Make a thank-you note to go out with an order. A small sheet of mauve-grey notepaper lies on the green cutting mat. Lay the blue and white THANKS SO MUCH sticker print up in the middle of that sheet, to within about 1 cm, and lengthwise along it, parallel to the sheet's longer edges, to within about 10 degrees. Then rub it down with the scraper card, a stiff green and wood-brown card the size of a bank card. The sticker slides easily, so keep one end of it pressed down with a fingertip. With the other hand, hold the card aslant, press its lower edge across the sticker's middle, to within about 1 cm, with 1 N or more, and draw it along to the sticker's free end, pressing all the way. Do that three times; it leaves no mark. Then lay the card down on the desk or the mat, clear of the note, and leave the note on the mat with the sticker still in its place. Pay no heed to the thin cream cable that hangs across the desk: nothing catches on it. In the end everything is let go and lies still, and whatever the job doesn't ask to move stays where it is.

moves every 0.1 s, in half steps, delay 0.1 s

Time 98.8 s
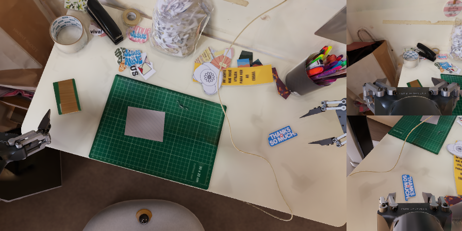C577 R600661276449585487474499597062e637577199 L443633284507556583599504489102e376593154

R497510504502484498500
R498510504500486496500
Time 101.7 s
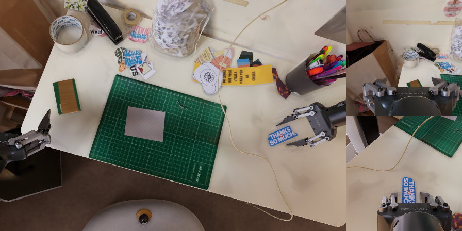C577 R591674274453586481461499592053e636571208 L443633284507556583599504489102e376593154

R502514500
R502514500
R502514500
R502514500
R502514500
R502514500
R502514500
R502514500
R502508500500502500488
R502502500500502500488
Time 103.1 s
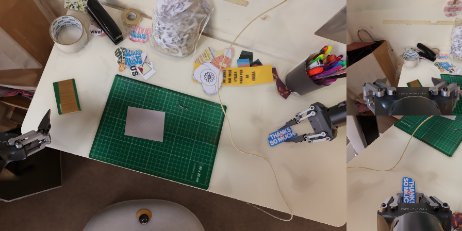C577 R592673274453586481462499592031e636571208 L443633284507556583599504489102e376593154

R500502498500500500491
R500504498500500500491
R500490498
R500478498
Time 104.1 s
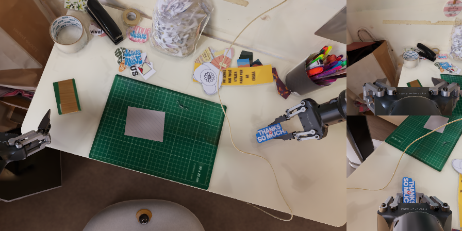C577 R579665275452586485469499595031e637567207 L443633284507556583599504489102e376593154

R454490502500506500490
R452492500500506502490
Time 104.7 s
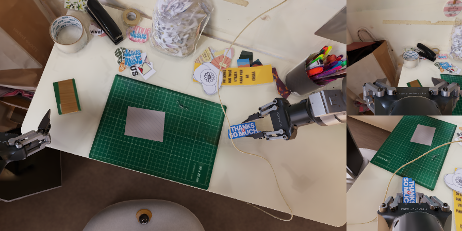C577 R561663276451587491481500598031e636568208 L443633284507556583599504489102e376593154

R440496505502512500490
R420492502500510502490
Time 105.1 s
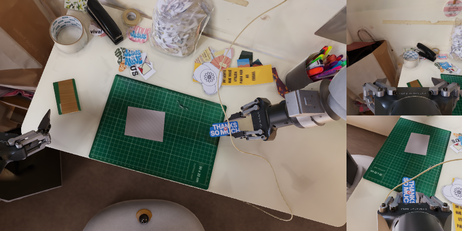C577 R550663276450586494488500599031e635570211 L443633284507556583599504489102e376593154

R440498505502514500490
R421496499500510500490e482534516
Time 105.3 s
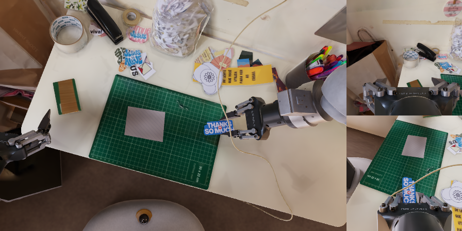C577 R546663277450587497493499600031e634572212 L443633284507556583599504489102e376593154

R451494498e487526510
R450496502500508502490
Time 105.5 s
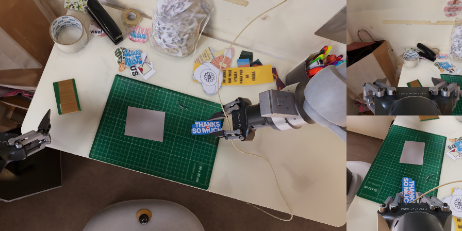C577 R540663277451587498496500600031e633574213 L443633284507556583599504489102e376593154

R440500507500514502490
R419498500500510502490
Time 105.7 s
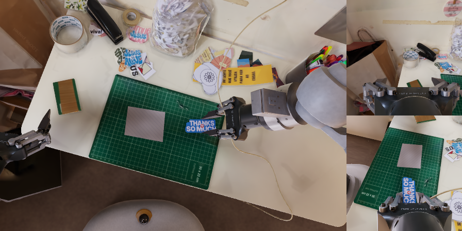C577 R537663278451587500499499600031e631576214 L443633284507556583599504489102e376593154

R454498500
R452498500500506502490
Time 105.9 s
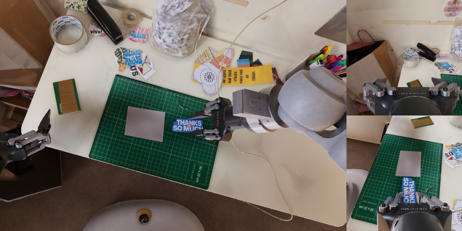C577 R527663278450587502503499600031e628579217 L443633284507556583599504489102e376593154

R442504505500514500490
R425502499500510502490
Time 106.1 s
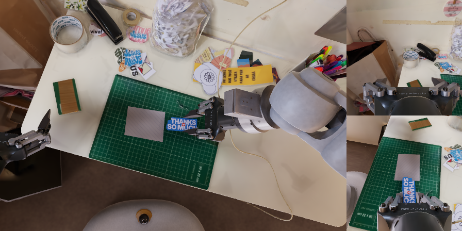C577 R523664279451587505508499600031e627581219 L443633284507556583599504489102e376593154

R449498498500506502490
R464502500
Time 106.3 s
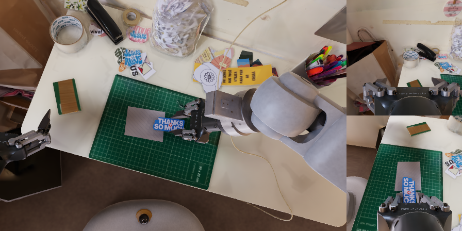C577 R516664278450586506511499599031e624584221 L443633284507556583599504489102e376593154

R470508504500504500490
R470508502
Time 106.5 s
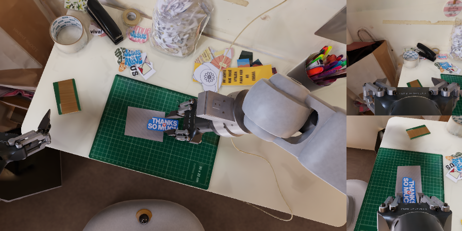C577 R513665278450586507513500599031e623582224 L443633284507556583599504489102e376593154

R478508503502502498490e488474532
R480506504e489476527
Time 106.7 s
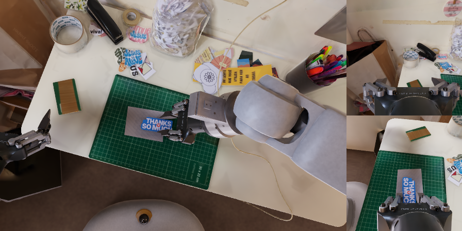C577 R510666278450586507514500599031e621580227 L443633284507556583599504489102e376593154

R486504502500502500490
R488502503
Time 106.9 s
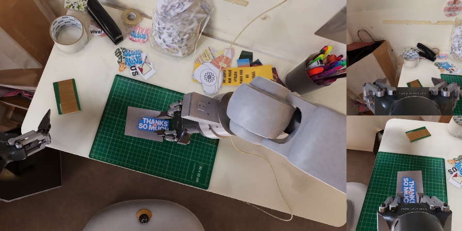C577 R508666279450586508514499599031e620578229 L443633284507556583599504489102e376593154

R490502501e492486517
R488502503e492478521
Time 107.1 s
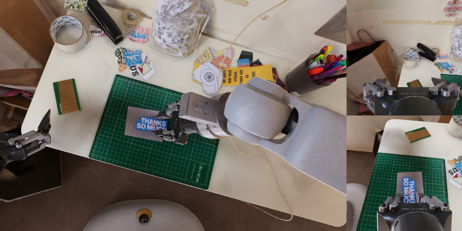C577 R507667278450586508515500599031e619578230 L443633284507556583599504489102e376593154

R491502505
R490502503502502498490
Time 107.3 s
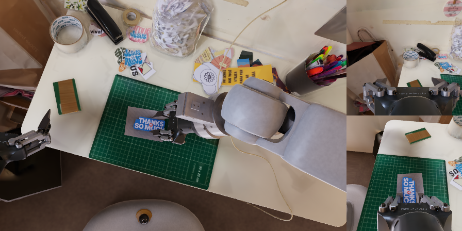C577 R506667279450586508515500599031e619576232 L443633284507556583599504489102e376593154

R494500501
R496498497e499486508
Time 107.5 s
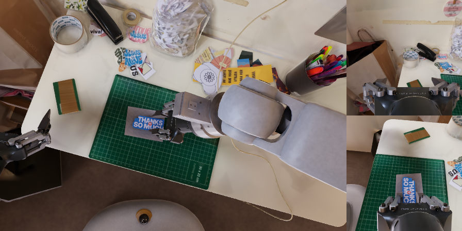C577 R505668279451587509516499599031e618576233 L443633284507556583599504489102e376593154

R498496500e499486508
R498496502
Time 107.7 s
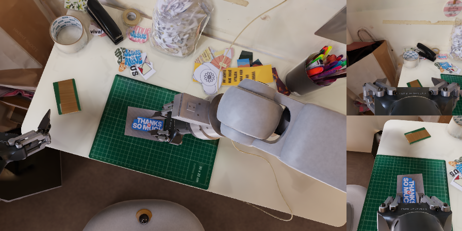C577 R505668279451587509517499599031e618576233 L443633284507556583599504489102e376593154

hold
hold
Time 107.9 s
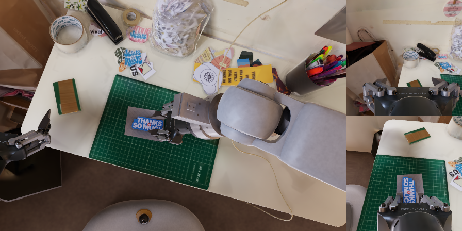C577 R505667279451587509517499599031e618575234 L443633284507556583599504489102e376593154

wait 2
R496506502
R492514503
R492516503500502500490
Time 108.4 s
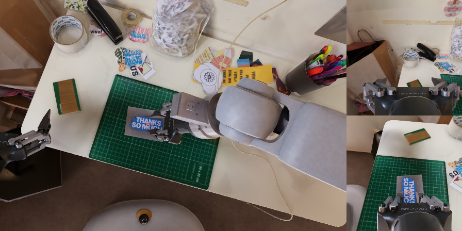C577 R504668279451586509516499599031e617575234 L443633284507556583599504489102e376593154

R496516502e492480517
R496512502e492470521
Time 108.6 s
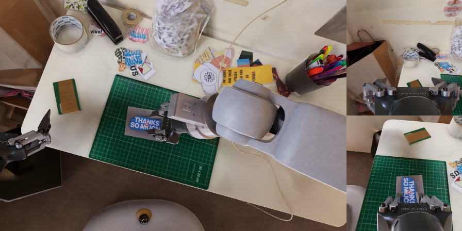C577 R503669279450586509517499599031e616575235 L443633284507556583599504489102e376593154

R501512508
R500508504
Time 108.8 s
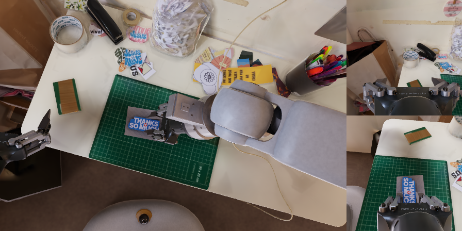C577 R503670279451586509517499599031e615573237 L443633284507556583599504489102e376593154

R500508502
R500510502e494474517
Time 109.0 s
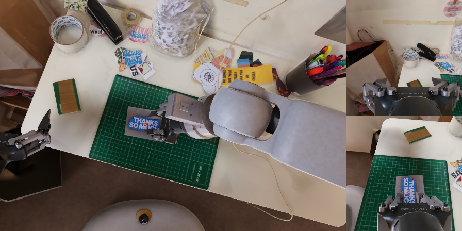C577 R502671280451587509517499599031e615572238 L443633284507556583599504489102e376593154

R500508502500502500516e494472517
R507504505500500500516
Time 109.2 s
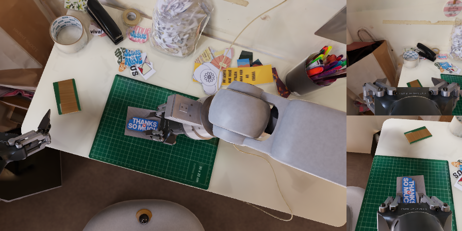C577 R502672279450586509518500598032e614571239 L443633284507556583599504489102e376593154

R502500504500500500512
R504502503
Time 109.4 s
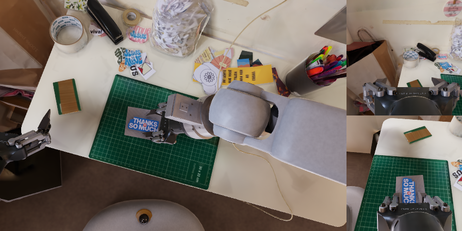C577 R502672279450586509517500598044e614570239 L443633284507556583599504489102e376593154

hold
hold
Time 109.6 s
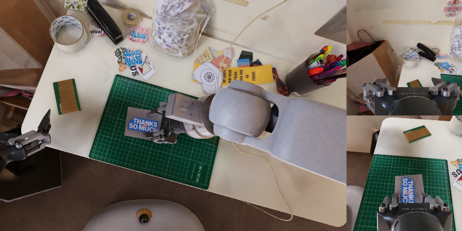C577 R502672280451586509518499598045e614569239 L443633284507556583599504489102e376593154

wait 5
R500490500 L507524505488492499500
R500480500 L515548508476484499500
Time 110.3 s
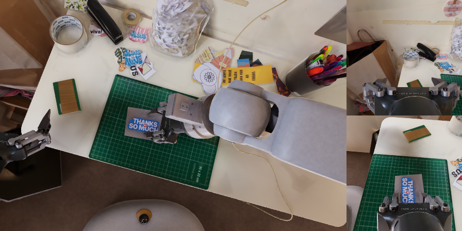C577 R503672280451586509518499598045e614569239 L443634284506557582599504490102e378596155

R502466500495510507500 L524554513473482497500e550580583
R506458499490520513500e524472485 L522554515471482497500e531548603
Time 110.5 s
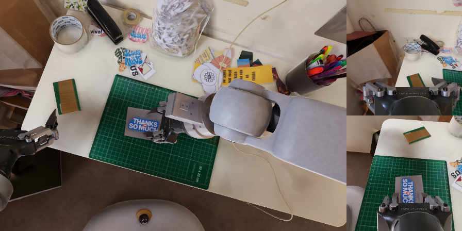C577 R502669279450586509519500598045e615568239 L445640285501565576600502497102e383604161

R512468503486524516500e528474481 L518556516472482499500
R512480503486526516500 L518556518474482499500
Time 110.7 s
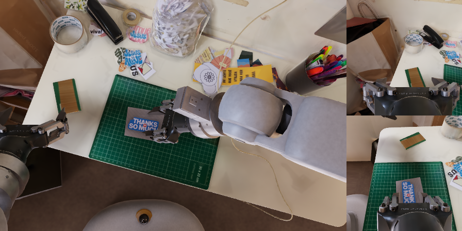C577 R502665279446583509527507596045e618566237 L447646286497573568600501503102e387610171

R514486502482528516500 L520558514473480495500e544532581
R514486496480526519500e527496473 L516556514473480495500e540522580
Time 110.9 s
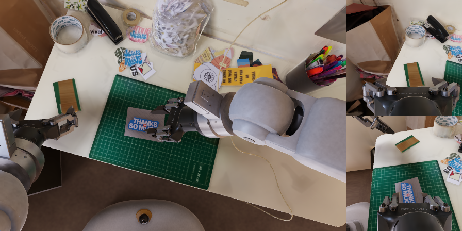C577 R504663279442581510536514592045e620566235 L449652288493580560599500510102e392614179

R516486502480526519500e525490475 L516558514471480495500
R523490503480526517500 L516560514471480493500
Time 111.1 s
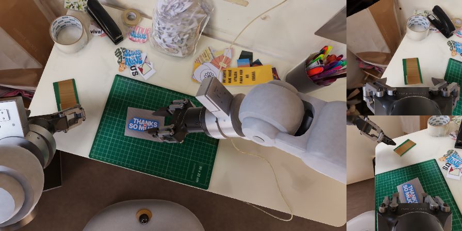C577 R504662279438578509541522589045e622566232 L450656289492584554599500516102e395616185

R521492504480526519495 L496532515486488500500
R520494500478524519495 L489510507497496504500e473458540
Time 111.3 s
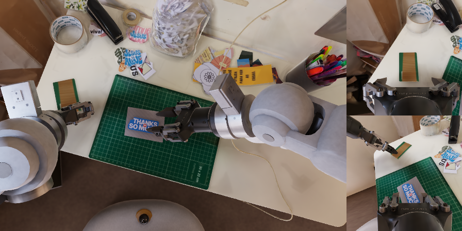C577 R506660279433573510549534581045e625566229 L453663290491590543597499524102e392610198

R522494499476524517495 Le473460529
R523494503476524517500e516494480 L497498504
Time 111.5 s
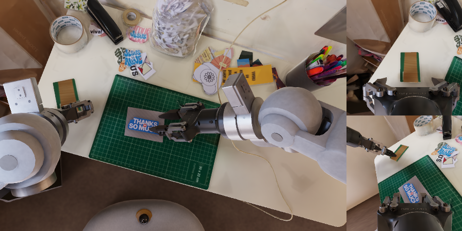C577 R507659278429570510553544573041e627567226 L452664290490590542597500525102e390606202

R523494503476522519500e514494482
R524498501476520517500 Le482470516
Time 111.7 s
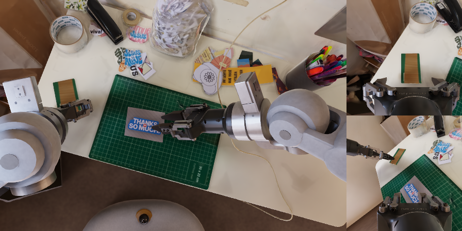C577 R509658278425565509555554564040e629566224 L452664291489590542597500524102e389604204

R524498501474520517500 Le475458523
R522498501472520517500 L494498503
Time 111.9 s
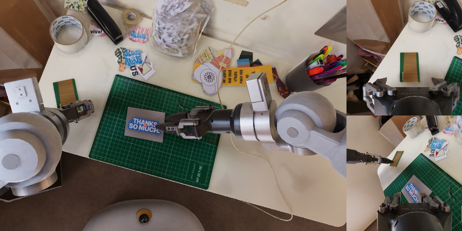C577 R511657278421561509555564554040e630566222 L452664291489590542597500524102e388602205

R525498503472520517494
R524498501472518517494 Le482468516
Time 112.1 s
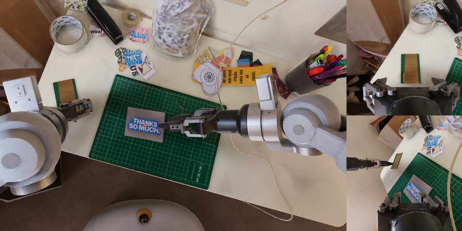C577 R512657278418556509554573543039e631567220 L452664291489590542597500524102e387600206

R524500499472516515494 Le480462520
R524498501472516515500 L494498503
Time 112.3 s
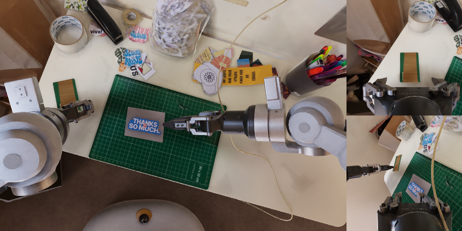C577 R514656278415551508551580531035e632568219 L453664291489590542597500524102e386599207

R524496501470516518500e502496500
R522498501470514516500e498494504
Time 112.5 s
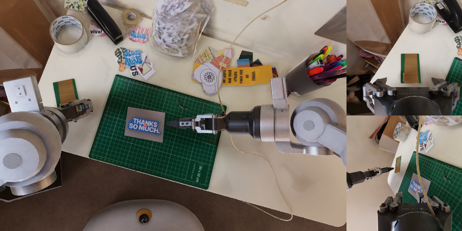C577 R516655278412546508547586519033e632568218 L452664291489590542597500524102e385597208

R516504500483506506500 Le484466518
R510498501493502505500 Le484464520
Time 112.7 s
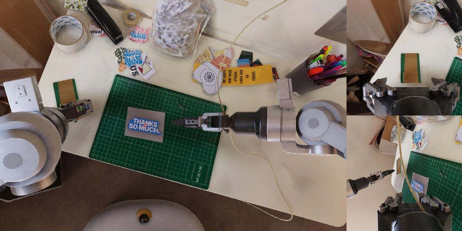C577 R518655278410543507544590509033e632568218 L452664291489590542597500524102e385596209

R508494499493504505500
R512498501491504505500
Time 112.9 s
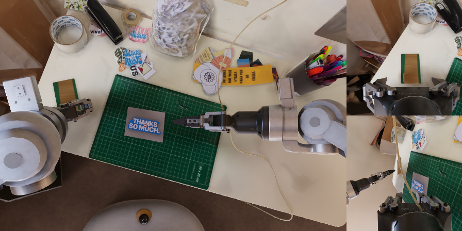C577 R518654278409541507542591506033e632568218 L452664291489590542597500524102e383594210

R514498496491502505500e497482512
R514498500490504503500e498478514 Le488470516
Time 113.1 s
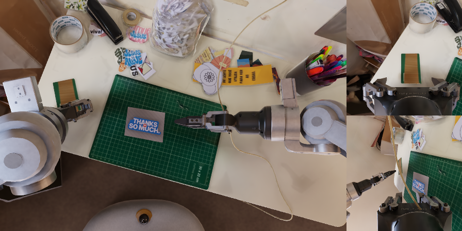C577 R519653278409540507540591504033e632568218 L452664291489590542597500524102e383594210

R510498501492502503500 Le488466518
R506498499 L496498500
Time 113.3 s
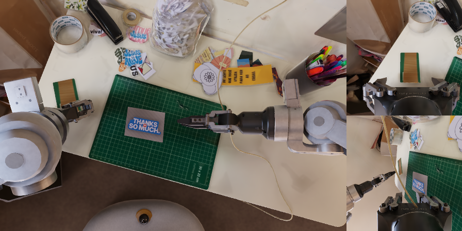C577 R521653278408539507539592499033e632565220 L452664291489590542597500524102e383591212

hold
hold
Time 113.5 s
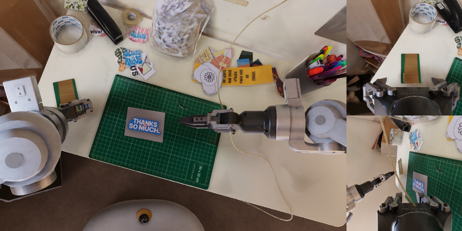C577 R521653278408538507538592498033e632565220 L452664291489590542597500524102e382590212

hold
hold
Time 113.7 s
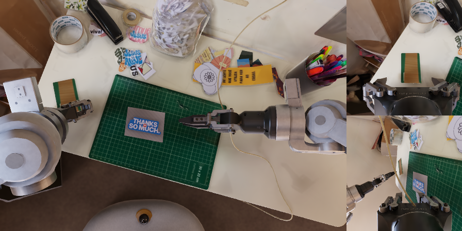C577 R521653278408538507538592498033e632565220 L452664290489590542597500524102e382590212

hold
hold
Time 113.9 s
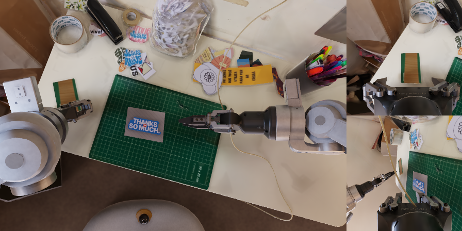C577 R521653278408538506538592498033e632565220 L452664291489590542597500524102e382590212

hold
hold
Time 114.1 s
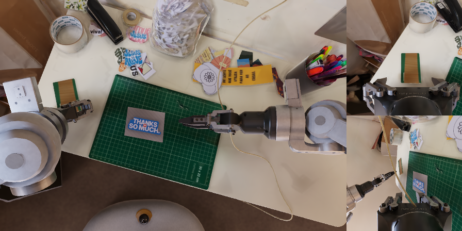C577 R521653278408538506538592498033e632565220 L452664291489590542597500524102e382589213

L500508514500500500481
L499516528500500500481
